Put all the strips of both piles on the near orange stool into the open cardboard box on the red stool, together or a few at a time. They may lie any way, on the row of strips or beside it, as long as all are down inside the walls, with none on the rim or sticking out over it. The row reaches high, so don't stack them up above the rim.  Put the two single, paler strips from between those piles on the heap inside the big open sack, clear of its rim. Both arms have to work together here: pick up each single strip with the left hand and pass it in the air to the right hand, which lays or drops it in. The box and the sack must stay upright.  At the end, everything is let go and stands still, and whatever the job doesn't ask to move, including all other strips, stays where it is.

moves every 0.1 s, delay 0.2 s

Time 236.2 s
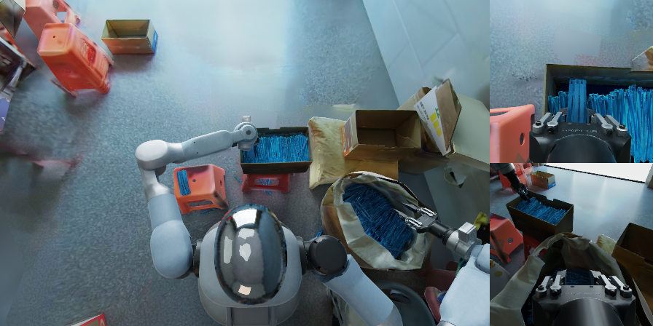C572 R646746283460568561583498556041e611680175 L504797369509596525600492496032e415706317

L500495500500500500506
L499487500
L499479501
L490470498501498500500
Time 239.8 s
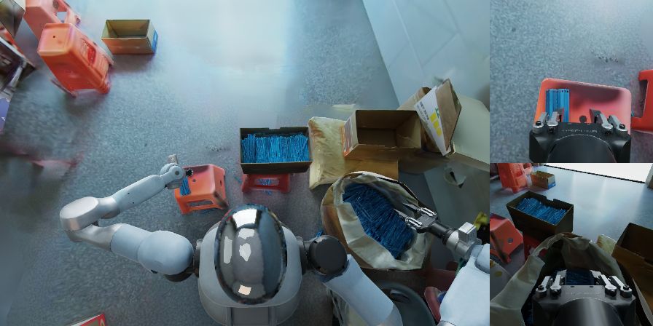C572 R646746283460568561583498556041e611680175 L415824335495597525598499520046e365701264

L479515491
L488509495e499504493
L492509497e500506495
L494509498
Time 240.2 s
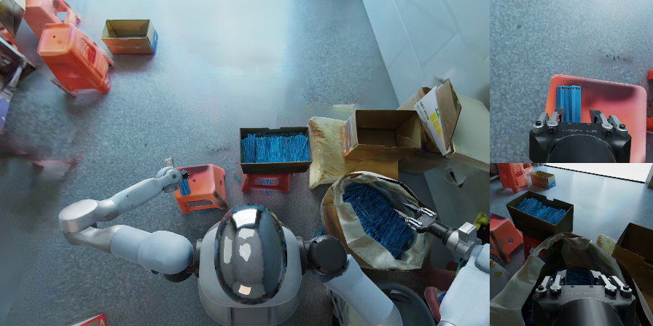C572 R646746283460568561583498556041e611680175 L410829333495597525598500520046e365702262

L494511497499499500500
L497509499
L498507499
L498506499
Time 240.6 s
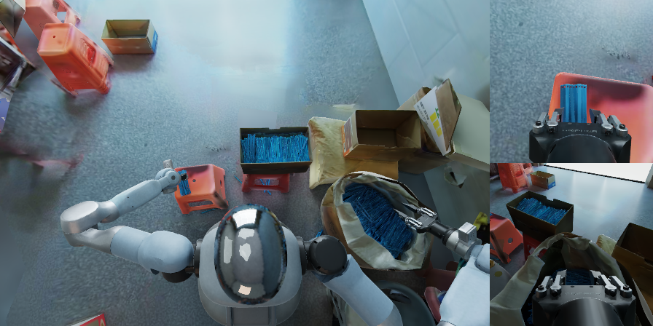C572 R646746283460568561583498556041e611680175 L408832333494597525598500521046e365703261

L497506499
L497507499
L497506499
L499503499
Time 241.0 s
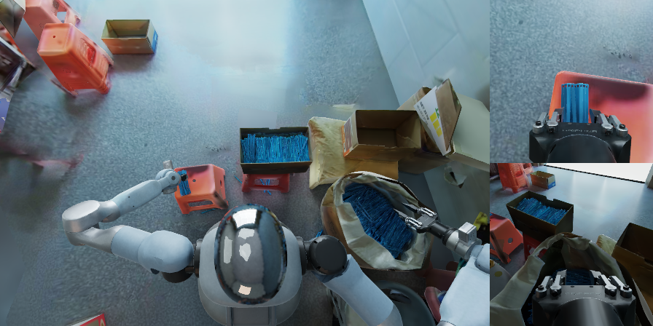C572 R646746283460568561583498556041e611680175 L408835332495597525598500521046e365704262

hold
hold
hold
L500503500500499500526
L500506499500499500526
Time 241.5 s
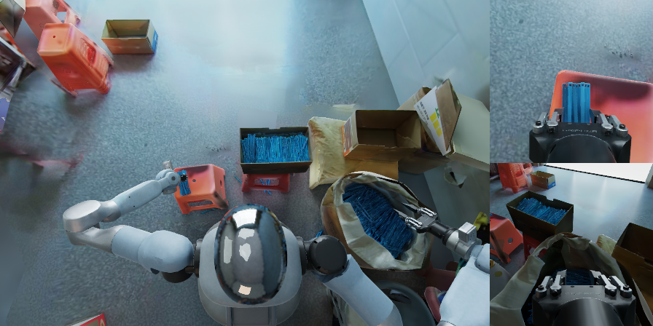C572 R646746283460568561583498556041e611680175 L407835332494597525598500522046e366705262

L499506498500499500519
L499506498500499500506
L499506499
L500506499
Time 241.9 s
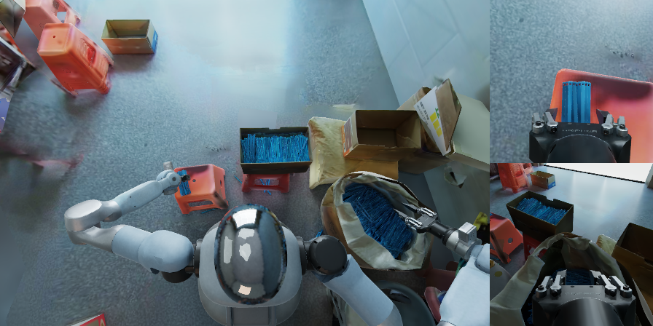C572 R646746283460568561583498556041e611680175 L407837332494597525597500523070e366706263

L499506500
L500506500
L499506500
L499506500
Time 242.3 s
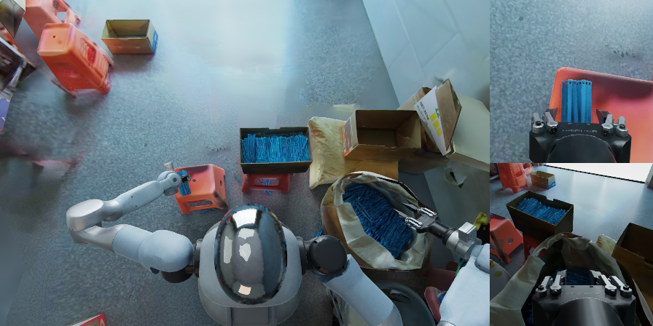C572 R646746283460568561583498556041e611680175 L407840332494597525597500523070e366707263

L499506500
L499506500
L499504500
hold
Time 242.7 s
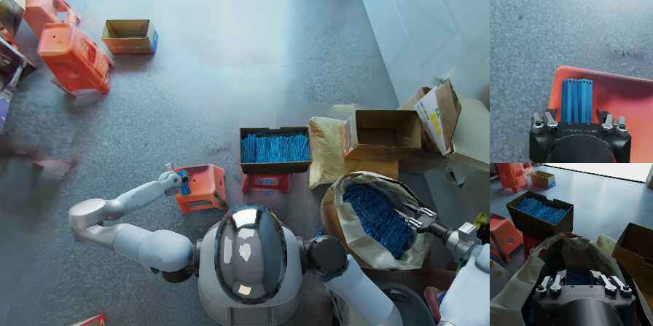C572 R646746283460568561583498556041e611680175 L407842332494597525597500523070e367708264

L500500500
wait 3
L500499500500500500460
L500497500500500500460
L499498499500500500460
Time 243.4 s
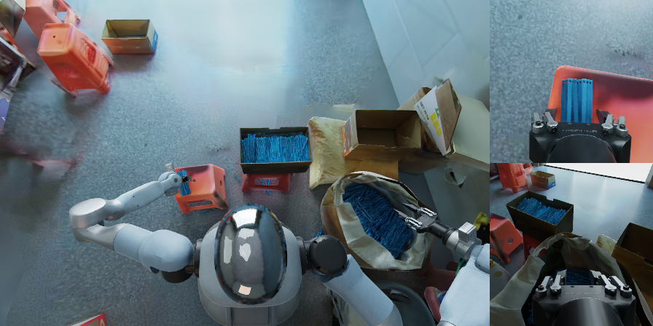C572 R646746283460568561583498556041e611680175 L408842332494597525597500523063e367708264

L498500497499500500460
L498500498499500500460
L498500498500500500460
L498500498500499500460
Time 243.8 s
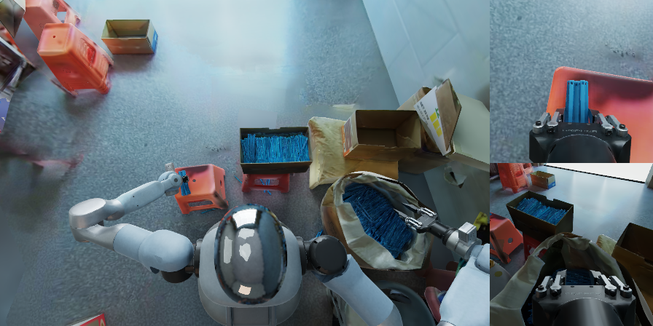C572 R646746283460568561583498556041e611680175 L408841332495597525597500522041e367708264

L498500498
hold
hold
hold
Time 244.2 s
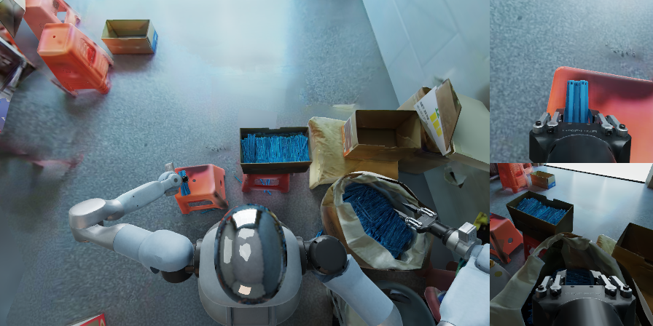C572 R646746283460568561583498556041e611680175 L407841332494597525597500523041e367707264

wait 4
L500493500
L500486501
L510471506501501500490
L519460510501502499490
L533458515501503498490
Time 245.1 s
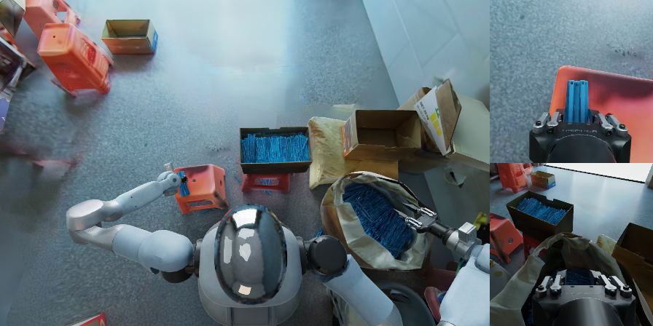C572 R646746283460568561583498556041e611680175 L407836331493597524597501524041e366705263

L538462518501504498490
L545465518502504497490
L544465518502504497490e505508511
L543465518501504498490e506509513
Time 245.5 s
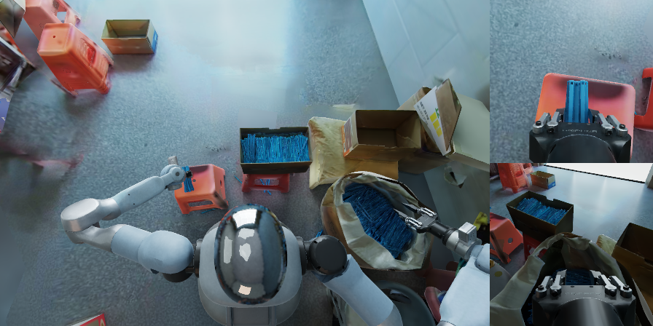C572 R646746283460568561583498556041e611680175 L421822335496597524598499520041e366704265

L544466518501504498490
L544466517502504497490
L543465517502504497490
L541465517502504498490
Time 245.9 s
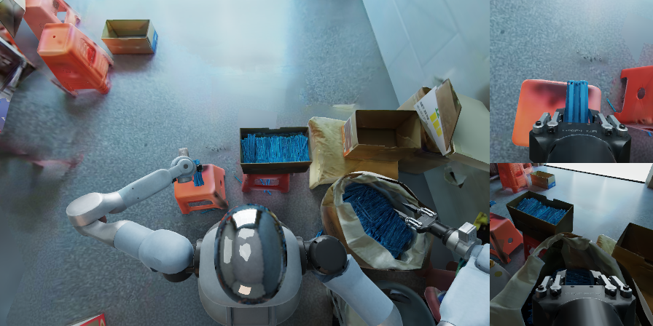C572 R646746283460568561583498556041e611680175 L437809340500597524599496516041e369706271

L542465519502504498490
L539468517501503498490
L537472517501503498490
L534477516502503498490e515503525
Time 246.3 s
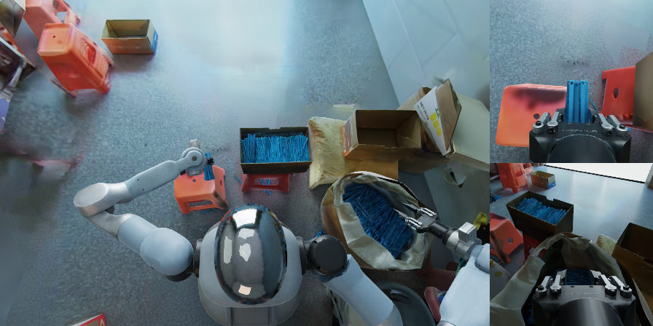C572 R646746283460568561583498556041e611680175 L453796345503597524599494511041e374707281

L531480515502502499490
L531483514501502499490
L533484515501502498490
L533487516501502498490
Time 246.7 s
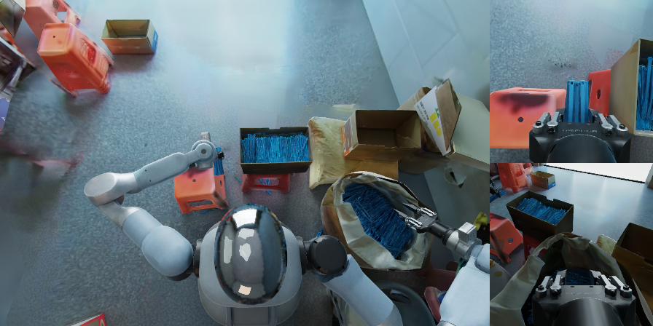C572 R646746283460568561583498556041e611680175 L466789349506597525599492508041e381707290

L533489515e521493528
L534491515501502499490e523491528
L534493515501503499490
L534496515
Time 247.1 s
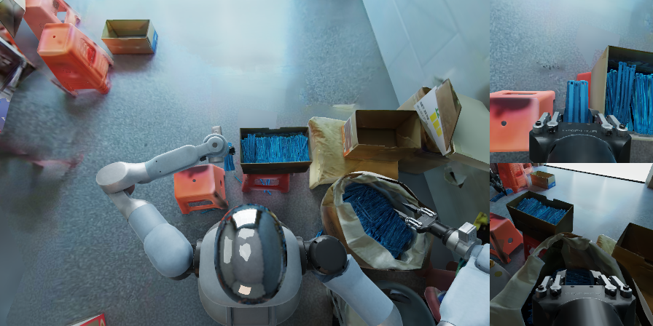C572 R646746283460568561583498556041e611680175 L479785353508596525599490505041e390707300

L534497515501502499490
L534498515
L534500515501502498490e526495520
L535500515e527494520
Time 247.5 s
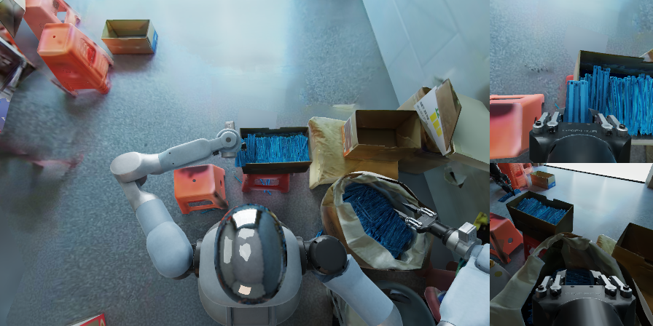C572 R646746283460568561583498556041e611680175 L493784357511596525599489502041e400707309

L533500515501502499490
L535500514
L533501515501502499490
L534501515501502499490
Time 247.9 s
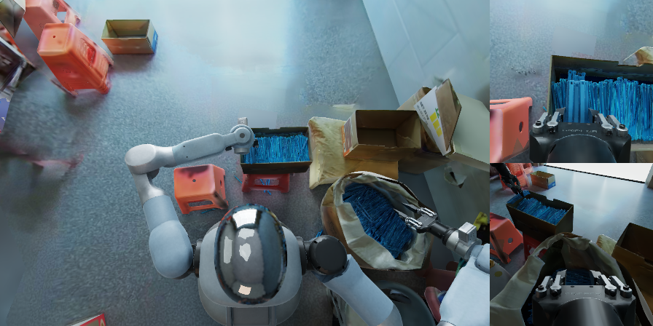C572 R646746283460568561583498556041e611680175 L507784362513596525599487499041e411706315

L534501515501502499490
L532501514
L526501512500501499490
L521500511
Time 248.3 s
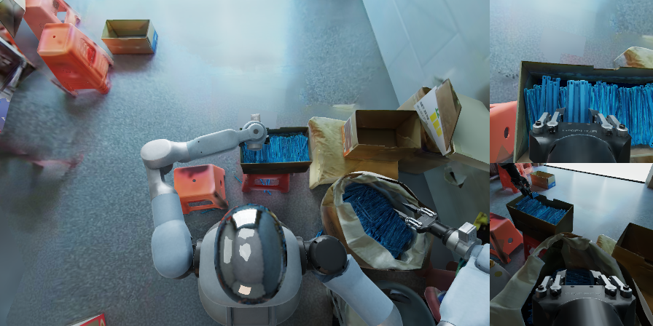C572 R646746283460568561583498556041e611680175 L520785366515596525599485496041e422707319

L513499507501501499490
L512499505
L512499506
L513499505
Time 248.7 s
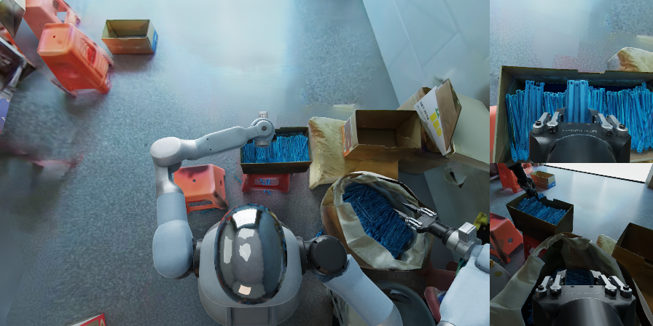C572 R646746283460568561583498556041e611680175 L526786368516595525599485495041e429708321

L510499505
L508499505500501499490
L508499504
L508499504
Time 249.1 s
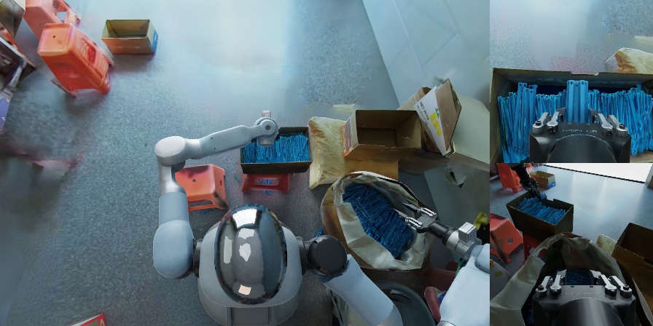C572 R646746283460568561583498556041e611680175 L529786369517595525599484494041e432708322

L509499503
L508499503
L505499502
L504498501
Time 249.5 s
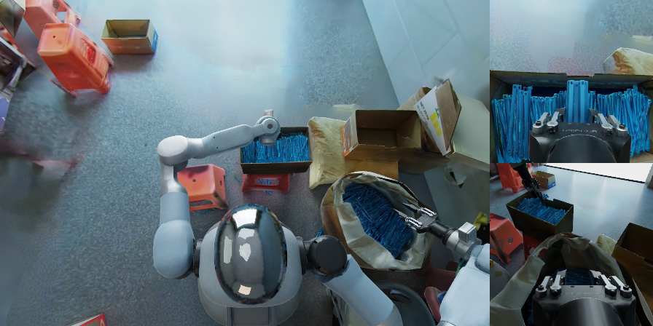C572 R646746283460568561583498556041e611680175 L531786370517595524599484494041e434708322

L503498501
L503498501
L503498501
L503498501
L502499501
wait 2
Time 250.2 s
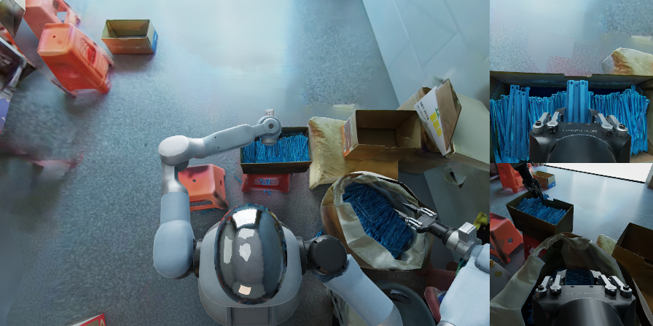C572 R646746283460568561583498556041e611680175 L532786370517595525598484494041e435708322

hold
L500505501
L499510502
L498517500
L499519499
L499517499
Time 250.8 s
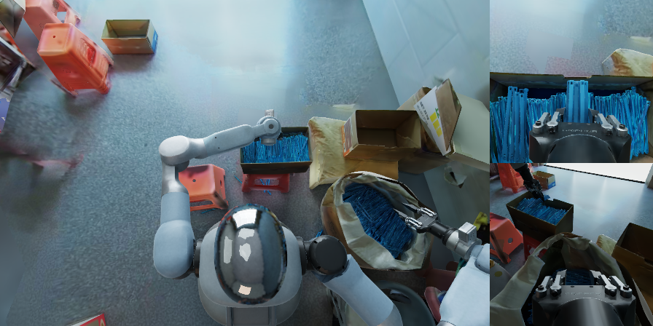C572 R646746283460568561583498556041e611680175 L532790371518595525598483494041e435710322

L499510499
L499508499
L500509499
L499510499
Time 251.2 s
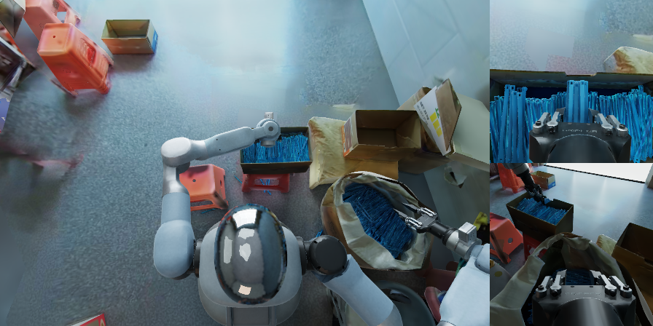C572 R646746283460568561583498556041e611680175 L532794371518595525598483494041e435712322

L499509499
L499508499
L500508499
L500507500
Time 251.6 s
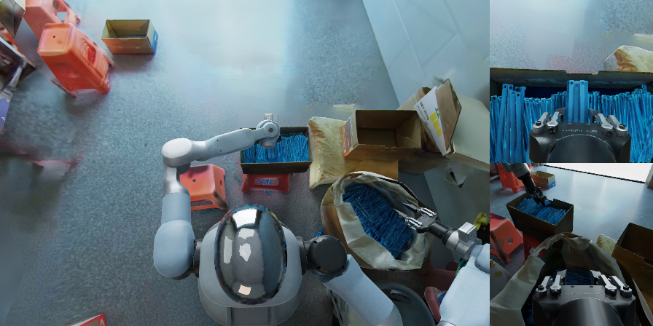C572 R646746283460568561583498556041e611680175 L532796371518595525598484494041e436713321

L500505499
L499503499
L499502499
hold
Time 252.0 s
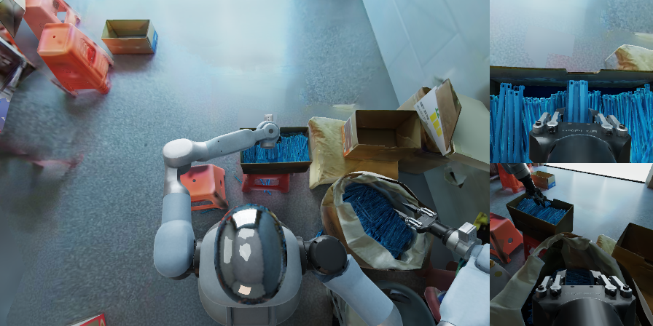C572 R646746283460568561583498556041e611680175 L532798371517595525598484494041e436713321

hold
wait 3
L500499500501501500516
L500498500501501500516
L500497500500500500514
